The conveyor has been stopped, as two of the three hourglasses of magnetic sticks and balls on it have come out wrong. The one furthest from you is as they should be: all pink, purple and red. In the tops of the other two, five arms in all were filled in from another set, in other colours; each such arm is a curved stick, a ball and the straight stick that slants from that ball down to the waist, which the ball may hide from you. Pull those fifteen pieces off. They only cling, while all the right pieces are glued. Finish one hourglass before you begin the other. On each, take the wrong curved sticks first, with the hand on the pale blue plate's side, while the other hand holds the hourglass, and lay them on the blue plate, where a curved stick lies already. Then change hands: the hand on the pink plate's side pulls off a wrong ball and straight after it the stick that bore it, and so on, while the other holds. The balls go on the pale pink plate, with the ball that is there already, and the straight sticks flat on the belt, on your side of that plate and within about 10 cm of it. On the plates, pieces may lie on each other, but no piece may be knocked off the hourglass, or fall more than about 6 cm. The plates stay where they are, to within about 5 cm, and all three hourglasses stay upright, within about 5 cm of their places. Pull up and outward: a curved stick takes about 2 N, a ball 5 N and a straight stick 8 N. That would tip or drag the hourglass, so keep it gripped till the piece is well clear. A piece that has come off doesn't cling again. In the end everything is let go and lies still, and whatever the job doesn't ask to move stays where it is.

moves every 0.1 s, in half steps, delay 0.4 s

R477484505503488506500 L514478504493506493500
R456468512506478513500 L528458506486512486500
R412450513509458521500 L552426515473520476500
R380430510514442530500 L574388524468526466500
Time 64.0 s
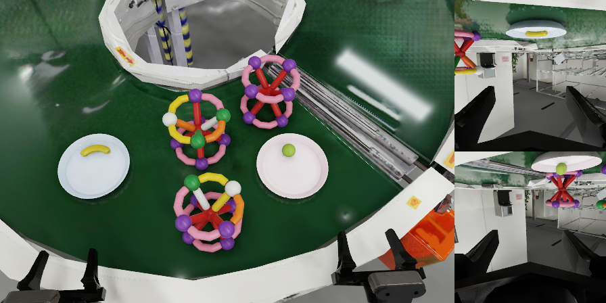C564 R569673299494515599400496495086 L421676291494520598400500494086

R361430496512436530460 L593382530461528463460
R358432487510436528460 L604390534453526461460
R364446476505442521470 L616406535446526465464
R371454471504446519489 L625414535443524470483
R377466466500454512500 L633426530444522479494
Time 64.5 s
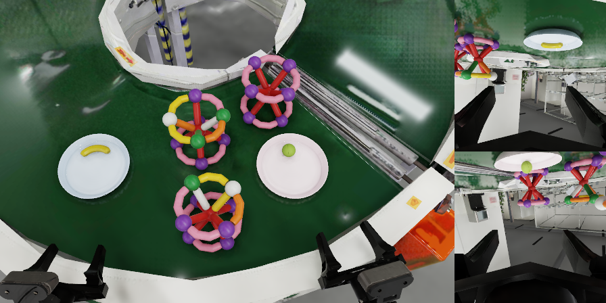C564 R553670300467513594406487469079 L429671293508539592401509504079

R382472464501460510500 L644436523446522481500
R389486467502470500500 L648450513448520485500
R395494472503478494500 L647462505447520489500
R405510487503488490500 L646470491450520493500
R408522494500494488500 L643478483454520496500
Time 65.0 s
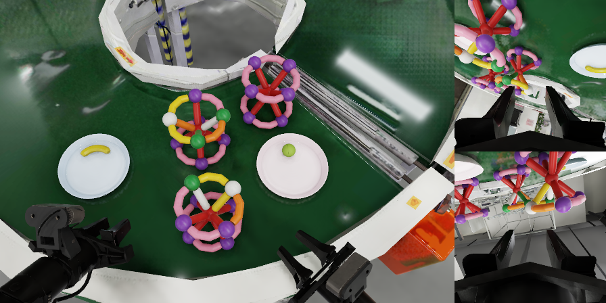C564 R526671293431515571428478435043 L453658300531569565405530513037

R425530518497504490500 L632488475462518497500
R438534538495512491500 L619492471468516498500
R461546549493516489500 L591500480478512499500
R475556551494518485500 L568504491488510500500
R477524533497510496500 L536488491494506497500
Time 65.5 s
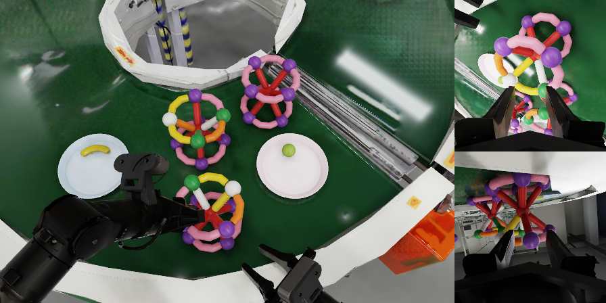C564 R510683289427531561433486427043 L483659303537587532407535513037

R473490519501504506500 L516466486499504494500
R470466512504500515500 L506448483503502490500
R471462508506498515500 L506442483504502488500
R471462508506500515500 L504442482504502488500
R471462508506498515500 L505442480504502488500
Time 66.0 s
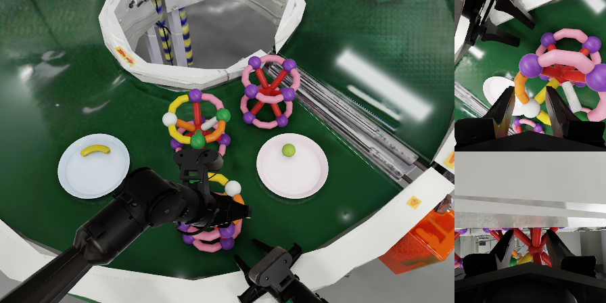C564 R509699295441547566424495436043 L498670304533593517406531514037

R475468505504498513500 L516484502503500494500
R484476502503498510500 L527536528500498502500
R492484501501500506500 L523546527
R496490501 L514534520
R498496502 L505508511
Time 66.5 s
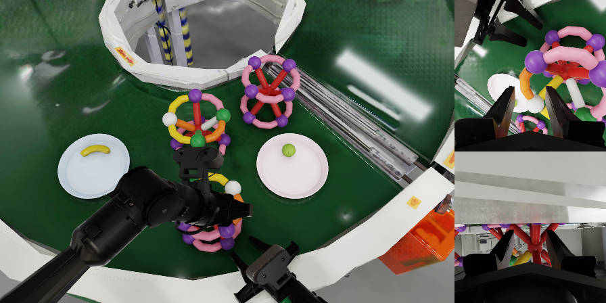C564 R507697296440545566424493436043 L499666304536591518407534514037

L501496506
L499496504
L499498504
L499498504
hold
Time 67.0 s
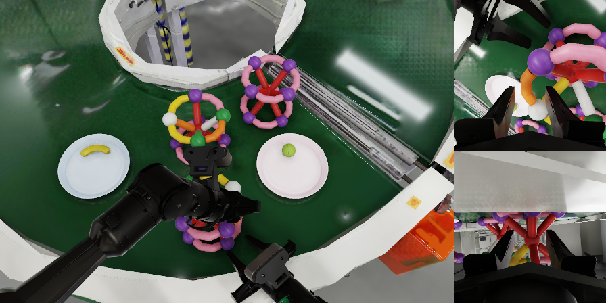C564 R505694297438542566424491435043 L502672306535592517407533513037

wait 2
R493504509
R484508518
R468514530500498502500
R455518534
R453518536
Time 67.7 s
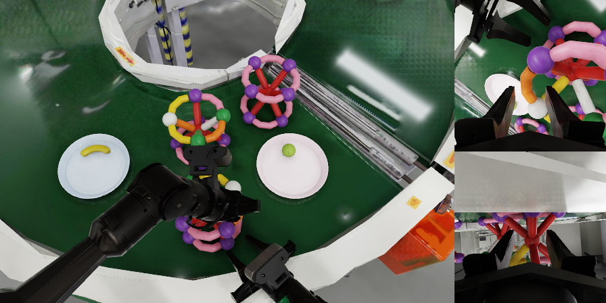C564 R505694297438542567424491436043 L502672307535592518406533513037

R455516534
R468514526
R479510519
R489502511501500504460
R493498505501500504460
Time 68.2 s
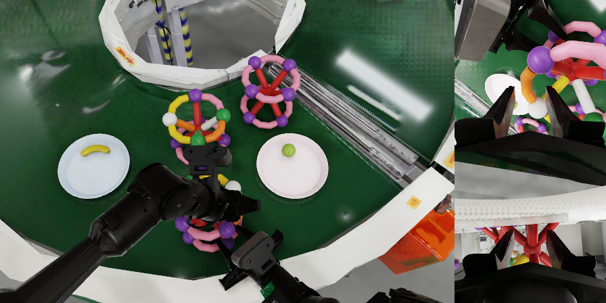C564 R498698304438542567424490436043 L502672307535592518406533513037

R496494501501500504472
R498494502499500504484
R498494500499500504484
R498494500499500504484
R498492500
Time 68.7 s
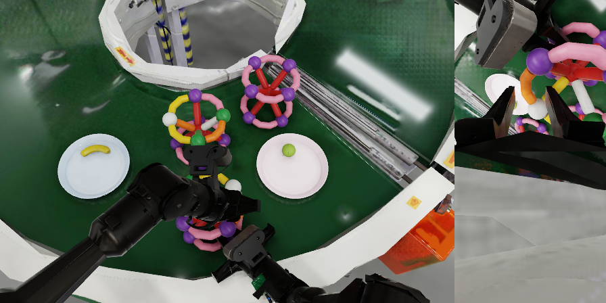C564 R495700307438542566424491435017 L502672307535592518406533513037

R496490497
R498490498
R498490498
R498492498
R498492498
R498490498
R498492498
R498492498
R498492500
R498494500
R498494500
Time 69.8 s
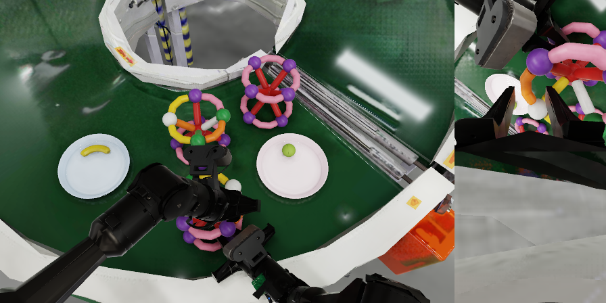C564 R495700307438542566424490435017 L502672307535592518406533513037

R498494500
R500494502
R500496502
R500496502
R498496502
R498496502
R500496502
R500496502
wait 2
L506508503
L511514506
R500498500 L519526511
L523536511498500500500
L523538511
L519536507
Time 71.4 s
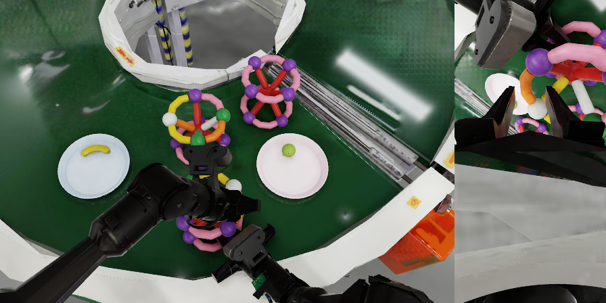C564 R495700307438543566424489436017 L502672307535592518407533513037

L514530502
L508526497
L505520495496500501464
L503514494496500501464
L501508492496500499478
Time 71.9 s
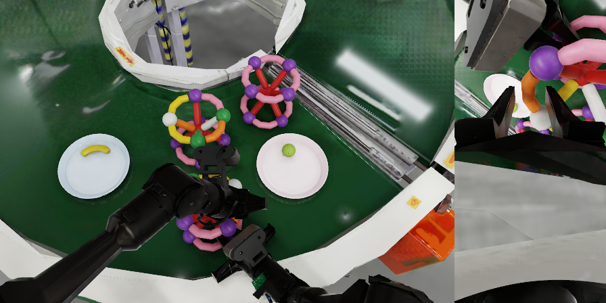C564 R495700307438542566424489436017 L506677310535592519407533513037

L501506494496500499484
L501506494498500500484
L501506494498500500484
L501502494
L501496494
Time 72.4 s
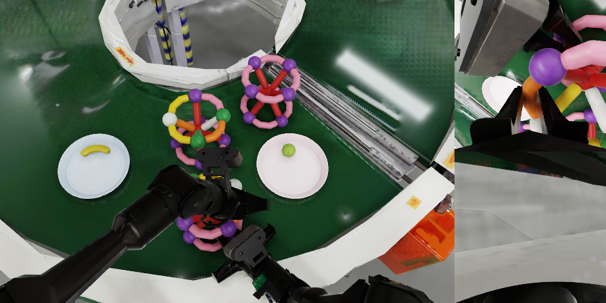C564 R495700307438542566424489436017 L507679310535592518407533513018

L501482496
L501470496
L501454496
L501444496
R500504498 L499446496
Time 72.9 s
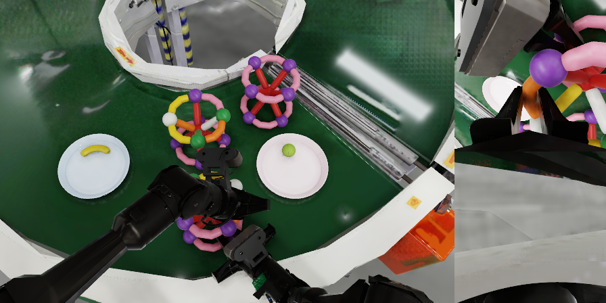C564 R495700307438542566424489436017 L507679310535592518407533513018

R500504498 L495456495
R500504498 L493472495
L492484497
L492490499
L494492499
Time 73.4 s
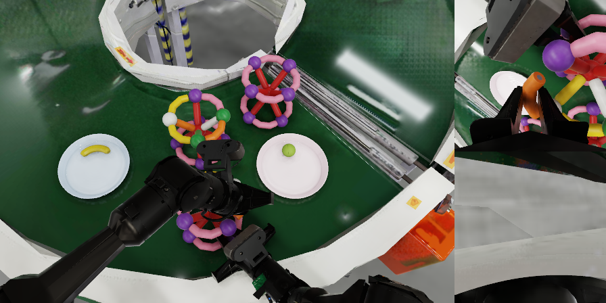C564 R495699307438541567424489436017 L508672310536592517407534512018

L494492499
L494492499
L496494499
L498494500
hold
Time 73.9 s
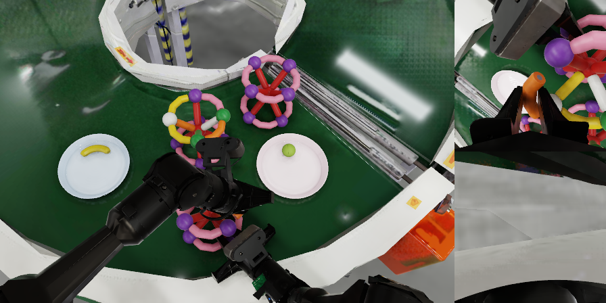C564 R495699307438542566424489436017 L508670310535592517407534512018

hold
hold
hold
L497476526505492493490
L493452550512484487490
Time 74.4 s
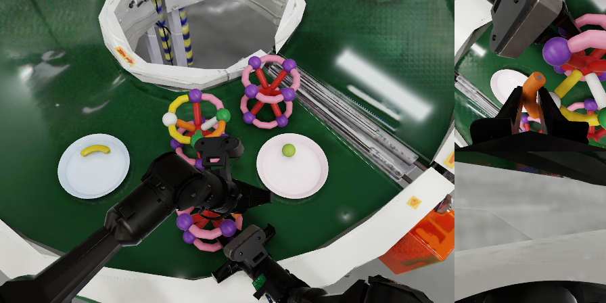C564 R495699307438542566424489436017 L507669310535592517407533513018

L468440589516472484490
L442440619518460482490
L404474631514454488490
L381504626509450493490
L362528611504450497490
L354540598502450498490
L350544585502452500490
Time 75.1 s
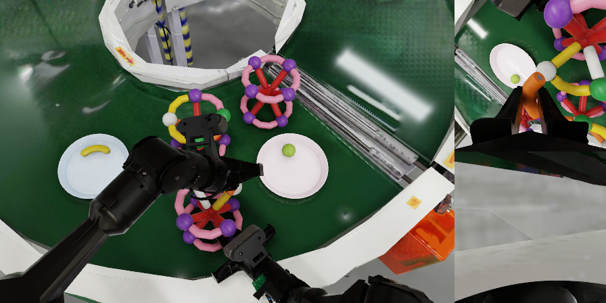C564 R495699307438542566424489436017 L502661322538588529408539501018

L347546577502452500490
L345552562500454500490
L342560552500454500490
L344570536500456500490
L343576528500456500490
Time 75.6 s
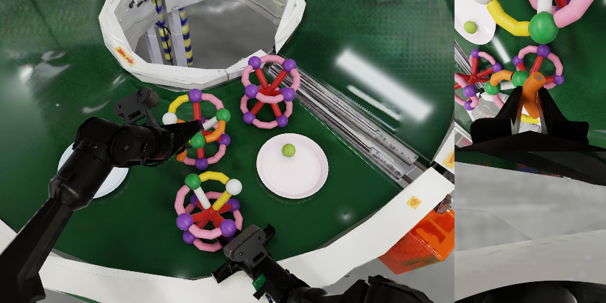C564 R495699307438542566424489436017 L473667341526588540413539470018

L355586515498460502490
L368594505498464502490
L402600493494474501490
L427608484492482501490
L460602485490490501490
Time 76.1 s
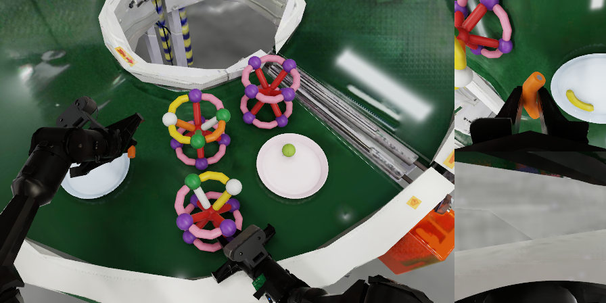C564 R495699307438542566424489436017 L441681347512589543427537443018

L480592485492496501490
L491570493
L492552499
L494528501500500500514
L494510503500500500510
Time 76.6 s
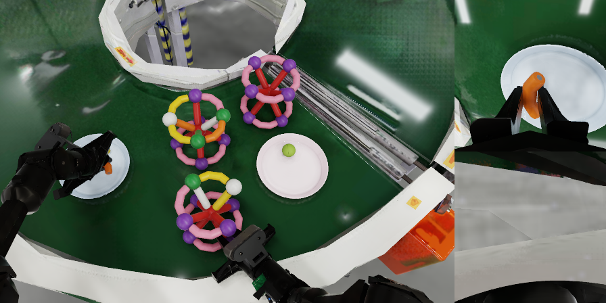C564 R495699307438542566424489436017 L425699344505592539437533430018

L497478494502500500507
L498448488504500499500
L498454488
L495476493
L494498497
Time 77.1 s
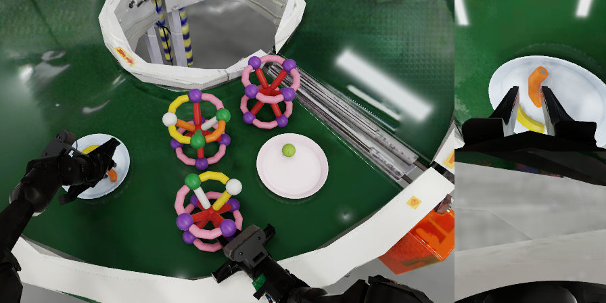C564 R495699307438542566424489436017 L425705343506592538437533430027

L494506497
L494506499
L494506499
L494506499
L496506499
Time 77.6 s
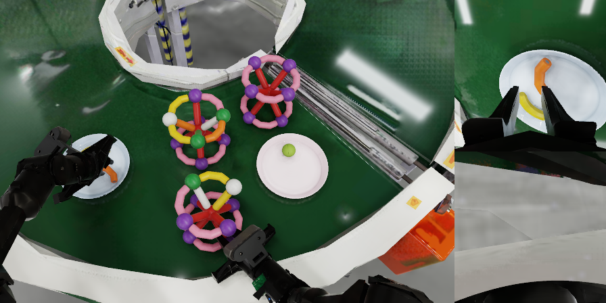C564 R495699307438542566424489436017 L426698342506591540437535431027

L498506500
L500504500
L500504500
L502504500
hold
hold
